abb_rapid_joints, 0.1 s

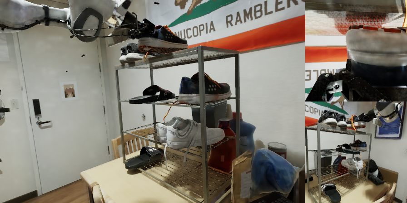R joints -12 -20 5 -112 29 162 -31, 637 -76 718, 95 1 -33, -2 100 -1, 77. Camera 84 -655 524, 68 73 -12, 73 -68 -7
MoveAbsJ [-12.2,-19.5,4.9,-112.3,29.0,161.8,-31.2], vmax, fine, tool0;
g_MoveTo 77.1;

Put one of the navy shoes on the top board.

MoveAbsJ [-11.7,-16.2,5.6,-110.8,29.3,166.0,-30.4], vmax, fine, tool0;
g_MoveTo 38.1;
